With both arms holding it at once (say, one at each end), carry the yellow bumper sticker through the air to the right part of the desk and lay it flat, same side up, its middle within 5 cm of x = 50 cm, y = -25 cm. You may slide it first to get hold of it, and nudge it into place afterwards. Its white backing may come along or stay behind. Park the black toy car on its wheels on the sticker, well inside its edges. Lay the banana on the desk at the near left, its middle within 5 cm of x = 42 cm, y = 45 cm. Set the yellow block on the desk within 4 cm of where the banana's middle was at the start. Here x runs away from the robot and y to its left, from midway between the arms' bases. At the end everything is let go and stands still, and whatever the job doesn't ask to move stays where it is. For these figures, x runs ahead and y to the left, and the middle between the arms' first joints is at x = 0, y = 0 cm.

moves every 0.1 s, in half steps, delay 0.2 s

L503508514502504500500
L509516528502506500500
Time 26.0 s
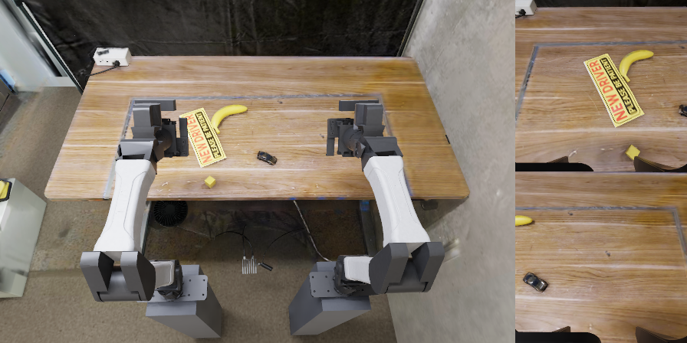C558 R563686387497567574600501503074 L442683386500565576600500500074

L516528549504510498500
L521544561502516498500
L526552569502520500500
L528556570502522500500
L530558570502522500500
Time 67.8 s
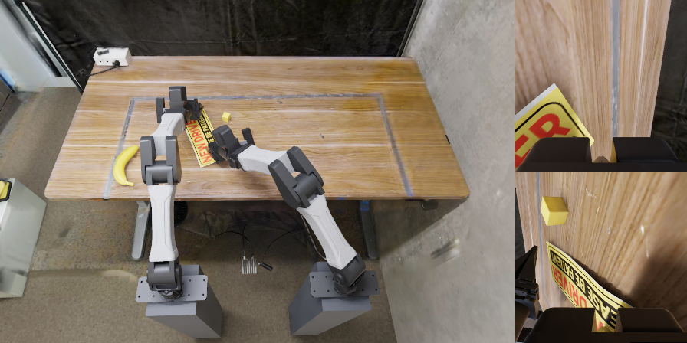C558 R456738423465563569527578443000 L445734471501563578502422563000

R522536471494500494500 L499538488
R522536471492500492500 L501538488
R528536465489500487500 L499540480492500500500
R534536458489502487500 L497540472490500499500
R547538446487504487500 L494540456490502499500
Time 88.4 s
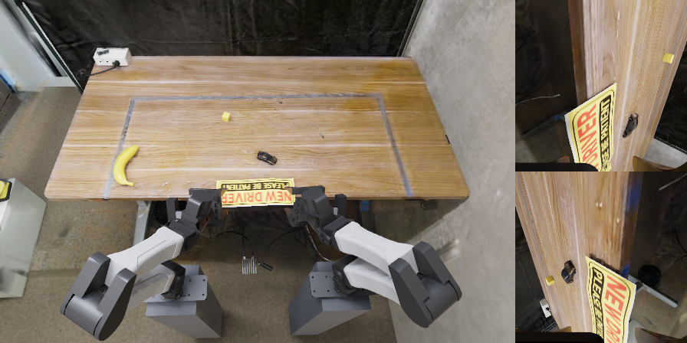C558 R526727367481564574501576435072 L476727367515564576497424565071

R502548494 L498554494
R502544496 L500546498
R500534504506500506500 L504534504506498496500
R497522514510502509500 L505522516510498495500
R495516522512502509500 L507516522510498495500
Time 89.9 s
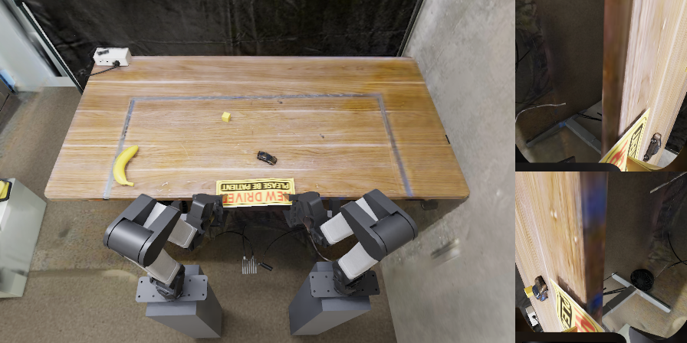C558 R526743371482566573502574433048 L475743371512566575498425566047

R503510490496498500495 L502510492496502500493
R503514486494498498500 L501516488492502502495
R503516484494498498500 L503516488492502502500
R503514486494498500500 L501514490492502502500
R505502488494498500490 L501502490492502502489
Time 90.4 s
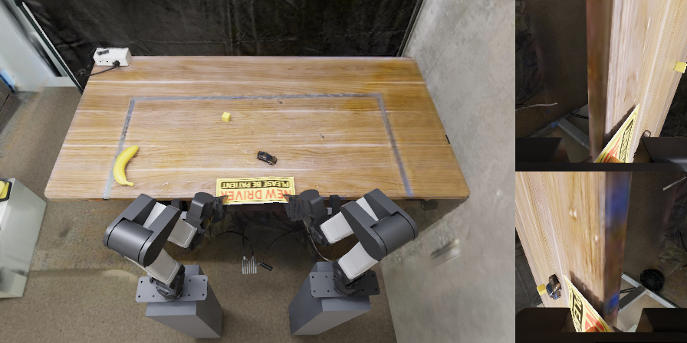C558 R525740374481562576500578437019 L475740374513562578496422563020

R503490488494498498490 L500490492492502502490
R500472492494498498483 L500470496494502502482
R502468492488498495487 L498468494490502503486
R502468498484498493491 L496466496486502505489
R502466502482496493494 L494466498484504505493
R501464510484496493500 L494466506484504505500
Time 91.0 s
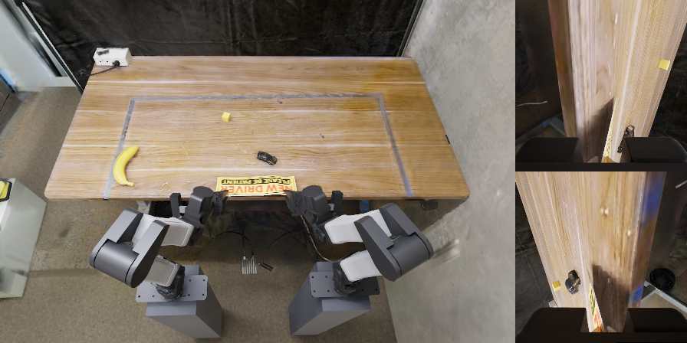C558 R525731376481558579497580441005 L476731377513559580495420560006

R499454522488496495500 L495454518490504501500
R498446532494498498500 L496446530
R498440540 L496440536
R500450534 L496448532
R500460530 L497458528506498500498
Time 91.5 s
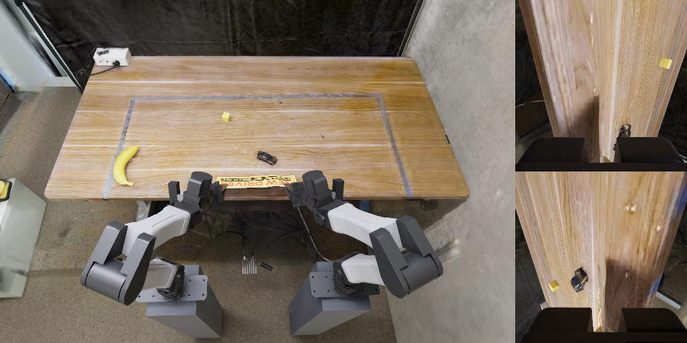C558 R525725379481566573501575433002 L475725380513566574498426567002

R499472520 L497470518506498500498
R499478518506500500498 L497476516506498500498
R499478516508502500498 L497478514508498498498
R499476518508502500498 L497476516510498499498
R499474520510502501498 L497474518512498499498
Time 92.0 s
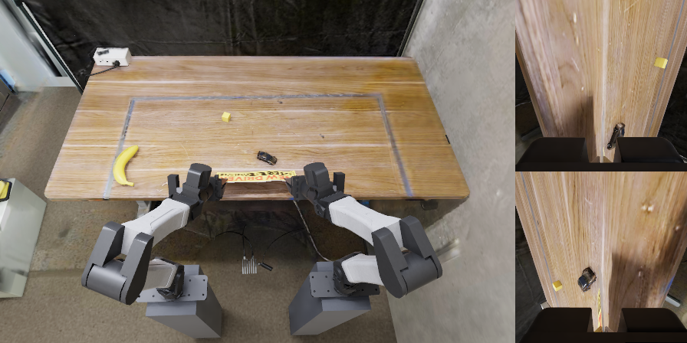C558 R525722381480567572501573432002 L476722382514568572499427569002

R499474520510502501498 L497474518512498499498
R499476518510502501498 L497474518512498499498
R499478518508502500498 L497476516510498499498
R499482514506502500498 L497482512508498498498
R500488508 L500486508506498500498
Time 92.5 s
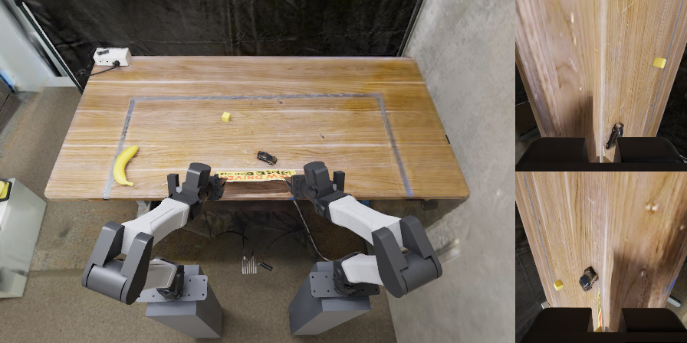C558 R525721382480566572501574433002 L475721382514567573499426568002

R500494504 L500490504
L502494502
L500494502
hold
hold
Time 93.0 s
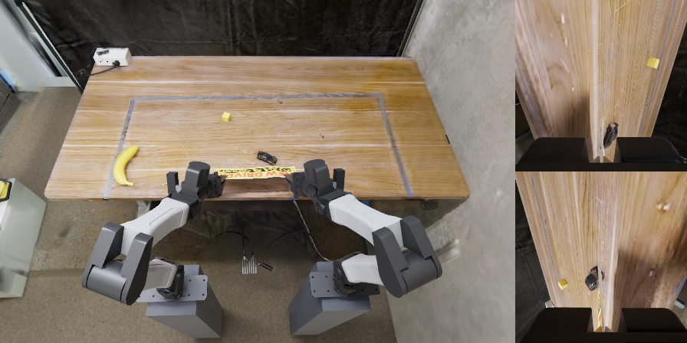C558 R525719383480565574501575434002 L475719383514565575498425566002

hold
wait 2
R512496505500504500508 L511494511500502500508
R524490509500508500500 L521488521500506500500
R539484516500512500500 L536482536500512500500
R549480517498516498500 L548482545498516498500
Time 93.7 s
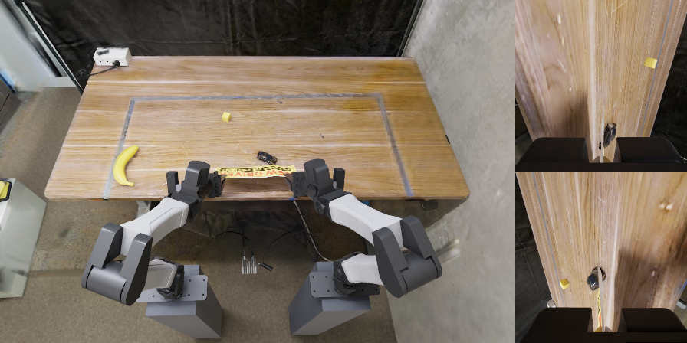C558 R525718384480564575501576435002 L475718384514564575499424565002

R555486515494516498500 L556488547496518498500
R557490515492516498500 L558494545494518498500
R557500513492516498500 L558502543494518500500
R558504511490516497500 L558508543492518500500
R556510511490516497500 L558514541492518500500
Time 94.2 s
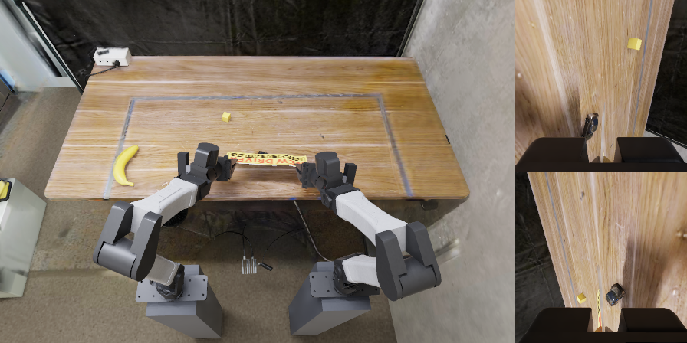C558 R534712390488561578493578438002 L485711396521562576505422562002

R556514511490514497500 L558518543492518500500
R553518513490514497500 L556520543492518500500
R553522515490514497500 L556524543492518502500
R551522517490514499500 L556524543492518502500
R551520517490514499500 L556522545492518502500
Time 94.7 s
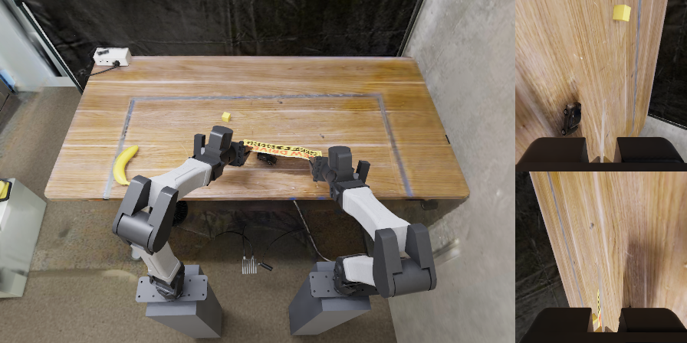C558 R545710395498561579485578440002 L497710406530561573512422561002

R549518517492514500500 L556522545492516502500
R549518519492514500500 L556522545492516502500
R549520517492514500500 L554522545492516502500
R547520518492514500500 L554524545492516502500
R547520516492514500500 L554524545492516502500
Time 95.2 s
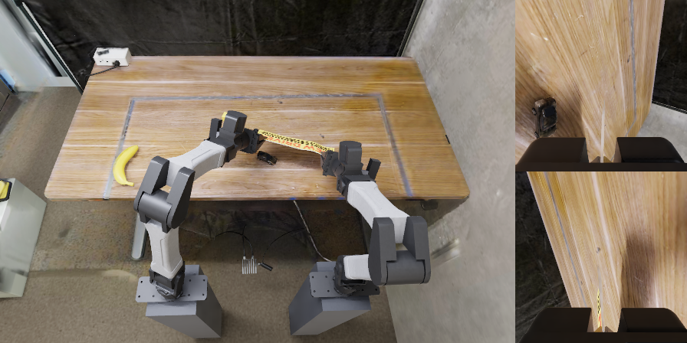C558 R556710401506561579478578441002 L509709417538562569519422559002

R547522516492514500500 L556526543492516502500
R547524516490514499500 L556528543492516502500
R547524516490516501500 L556528543492516502500
R545524516490516501500 L554530543492516502500
R545526514490516501500 L556530541492518502500
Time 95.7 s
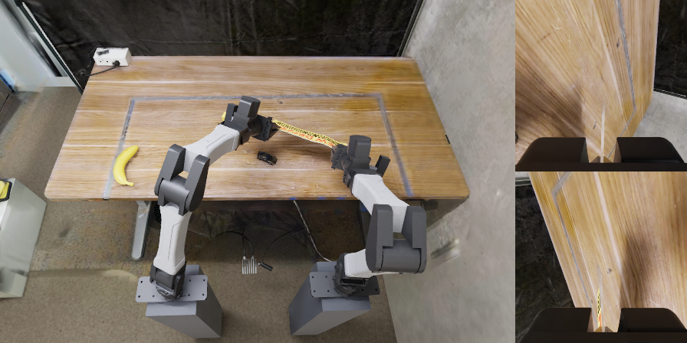C558 R565710407515560578473579444002 L521709428545562565526422557002

R545530514490516501500 L554534541492518502500
R543534514488514501500 L554538539490516503500
R538548508488512501500 L546554532490514503500
R532564504488512501500 L539570524490512503500
R516582495486508503500 L522588509488508503500
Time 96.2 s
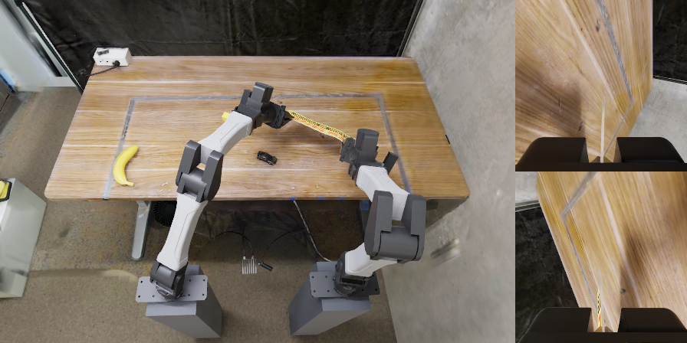C558 R575709413523559577467579449002 L533708439552560561532421552002

R507592488486504503500 L510600501488504503500
R501596480488502503500 L503602490488504503500
R499592478490502501500 L501598490492504502500
R495584472492502502500 L497590486494502500500
R492574468492502502500 L493580482494502498500
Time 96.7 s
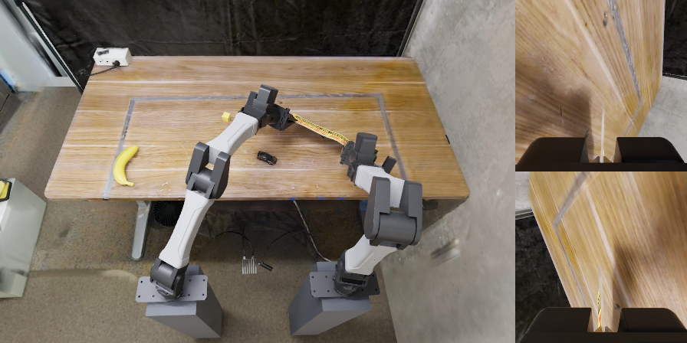C558 R578719415525561575464578448002 L536717442553563557535423553002

R490564467492502500500 L491568480
R491550476 L491548484
R491544482 L491534488
R489550479 L489540483
R491548480494500502514 L489538483494500504514
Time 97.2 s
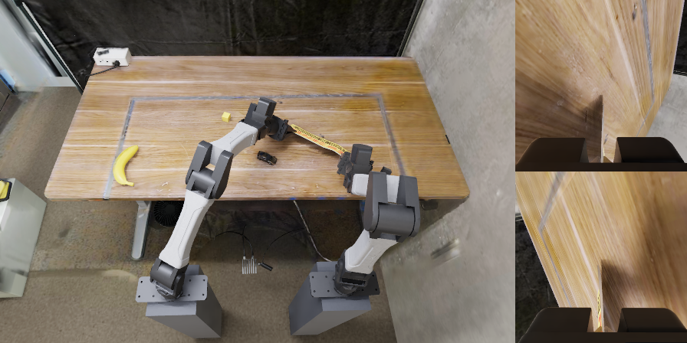C558 R577728411527562574464577448002 L536728439555562556535422553003

R491546478490500503506 L487536481492500506506
R491540478490500503500 L489532483490500505500
R491526486494500504495 L489528485492500504495
R489530481490498503500 L491524486492500504500
R489530481490498503500 L491526486492500504500
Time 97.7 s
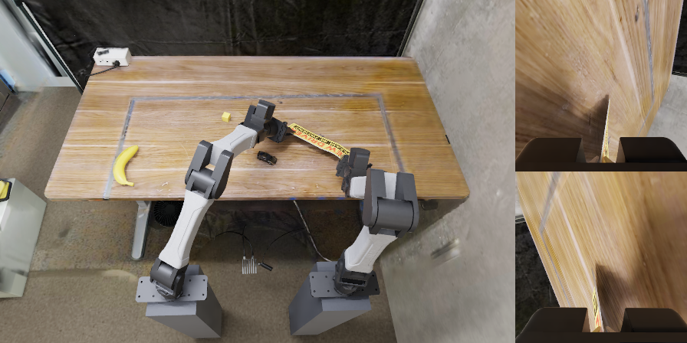C558 R577731411528560575464579450006 L536730439555561557534421552006

R491526484490498503500 L493522486492500504500
R493522486492498504500 L493516490494500502500
R495516490494498502500 L494510492
R496514492 L496508494
R498512492494500502515 L498506496496500502516
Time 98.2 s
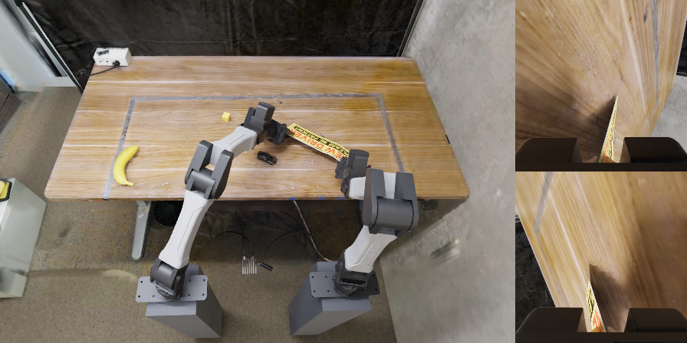C558 R577733410527562574464577448009 L535732438554563556535423553008

R498512492496500502515 L498506498498500502515
R498506496498500502509 L498504498498500500508
R500492506
R501482512508500498500 L502498504
R501480514508500498500 L502494504
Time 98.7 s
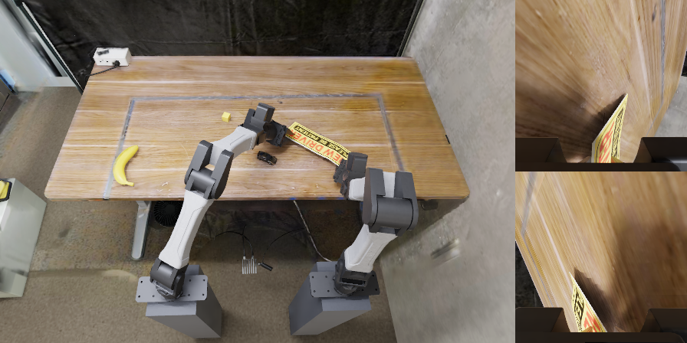C558 R576737407526566570463574444024 L535733437553565554536425555023

R501480514508500498500 L502494504
R494478502508500498500 L494492494
R487478489508500498500 L487492481
R479472475506500500500 L480482469
R478468463 L480462469506500496500
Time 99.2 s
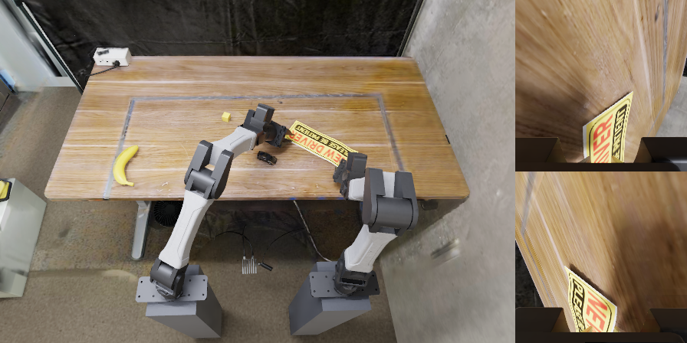C558 R575736407526566571463574444024 L534734436553566554536425556023

R491472474 L491450486510502495500
R497466478 L498428498512502493500
R503460476496506498500 L500418502512502495500
R501456476494506498500 L498424496508502496500
R503454480496504498500 L496434492506502498500
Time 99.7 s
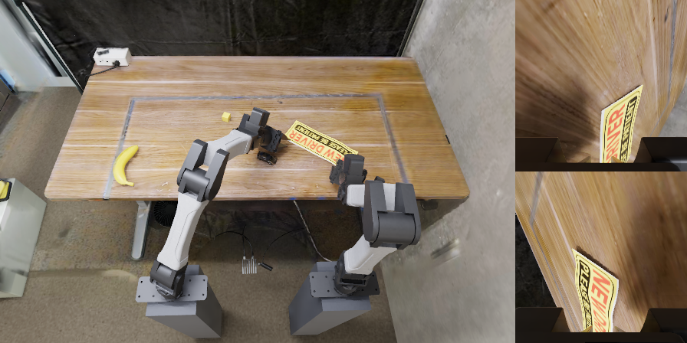C558 R571730403524563574464576446024 L530732430552567553536426557023

R505474488494504498500 L497460490
R509490490494504498500 L497486490
R508498492494504498500 L499502490
R508496494 L498508492
R508492498 L498506492
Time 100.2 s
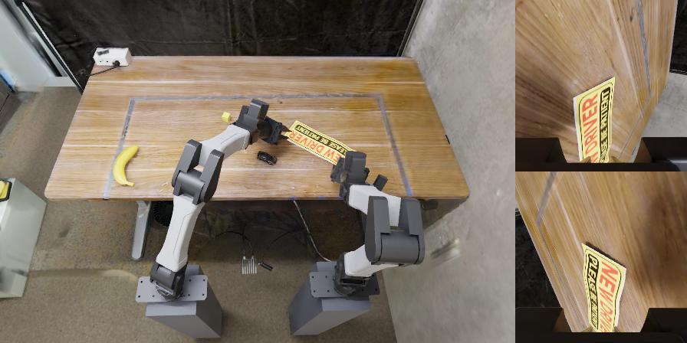C558 R570724401524564573463576446024 L530721430554563556534423554023

R508488500 L498504494
R508488502 L500502496
R506488504
R504492502 L502494500
L502494500
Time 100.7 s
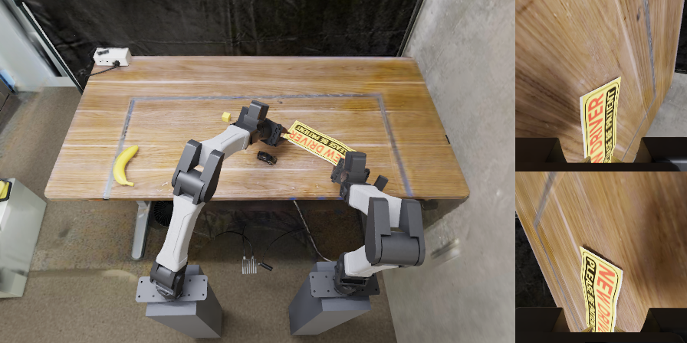C558 R570724400525565572463575445024 L529723429553565555536424555023

L502494502
L502494502
L502494502
L500494502
L500494502
L500494502
L500494502
L502496502
L500496500
L500498502
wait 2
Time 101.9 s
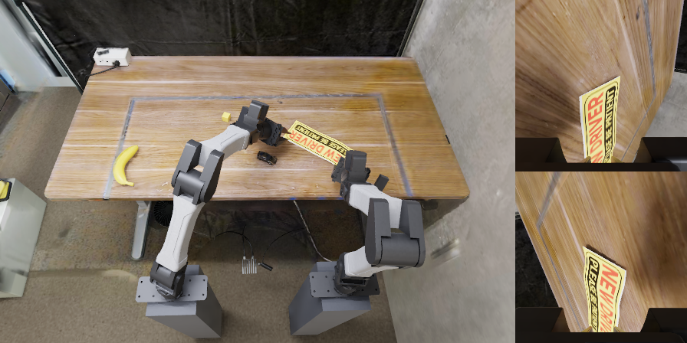C558 R571723400526565572463575445024 L530722429553565555536424554023

hold
R490502503502492494540 L486474493500498498500
R480504505505484488540 L471450484500496498500
R468504508507472480535 L449454473500494500500
R458508508509462472513 L436470467498492500500
R454516506508454468500 L430502462496492502500
R454522506508452466500 L430526462496492502500
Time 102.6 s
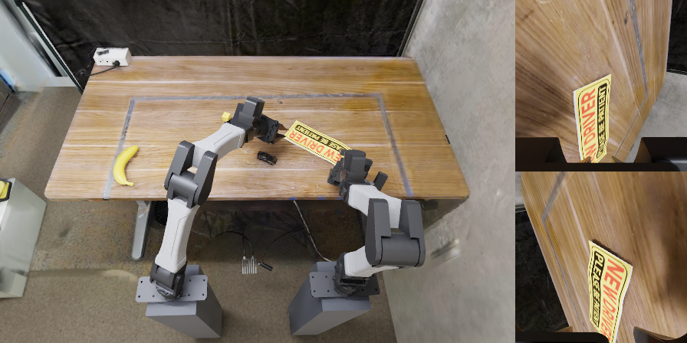C558 R569722402525561575470579446070 L525714427553563557534423554023

R454520506508450466500 L432530464496494502500
R452516506510448464500 L434520467500494500500
R452514506510448464500 L435504471504494498500
R452514504510448464500 L437496473508494498500
R454516502510446464500 L437496473508494498500
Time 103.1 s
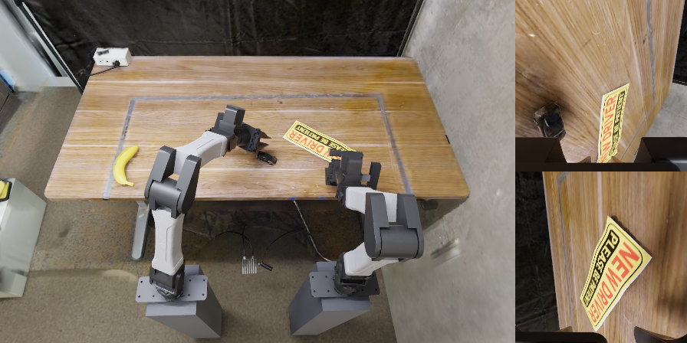C558 R562723403514553583499584446070 L509716418549567557532426559023

R454518502510446464500 L437502471506494498500
R456518502510446464500 L436506469504494498500
R458516502512448463500 L436508469502494500500
R458510504514448463500 L436508469
R458504508514448463500 L438506467502496500500
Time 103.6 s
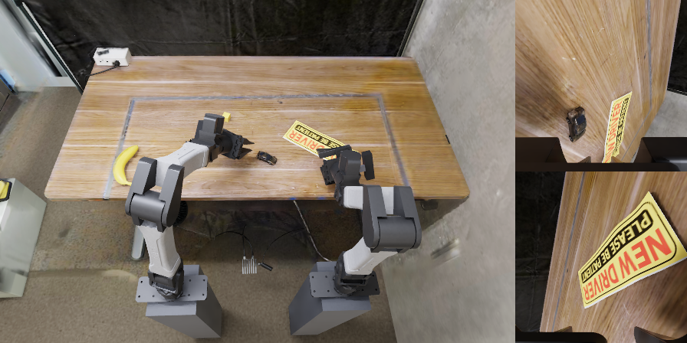C558 R555725404499548588530584454070 L495715411545565561528425560023

R457502512516446465500 L438508465502496500500
R457500512516446465500 L438510463502496500500
R460506508514446465500 L438510463502496500500
R460510504514446465500 L436510465502496500500
R460514504512446465500 L436510463500496500500
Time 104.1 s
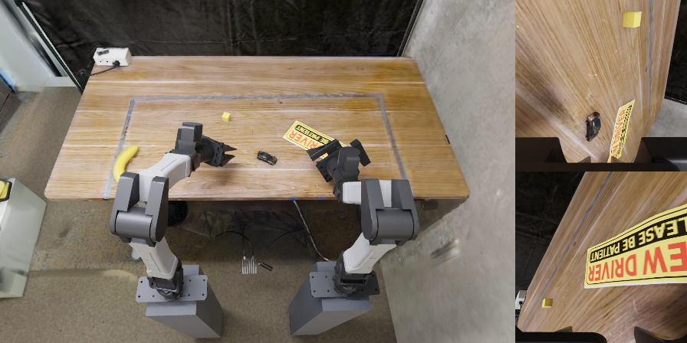C558 R550725406482544588557578473070 L481714404542565563525424561023

R460518500510446464500 L436512463500496500500
R460522498508446464500 L438514459
R460524496506446464500 L438518455496498502500
R460528494506448464500 L442518453494498502500
R460532492506448462500 L446518451492498500500
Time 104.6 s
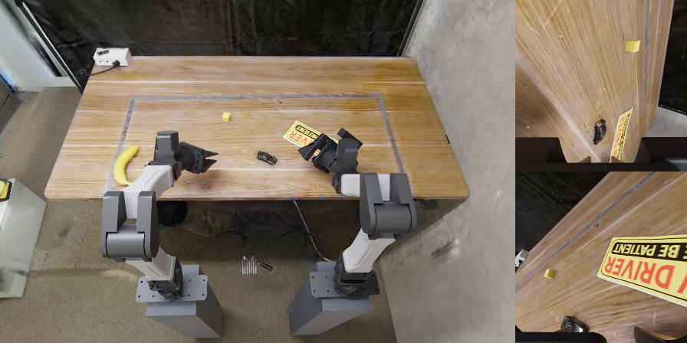C558 R544724408466541584575566499070 L466712398538562568521422559023

R460534490504448464500 L458520458490500499500
R462534490504448464500 L470522462490502499500
R464532490504448464500 L489526471490504499500
R464532490504448464500 L501526478490504497500
R465534488504448464500 L505526482490504497500
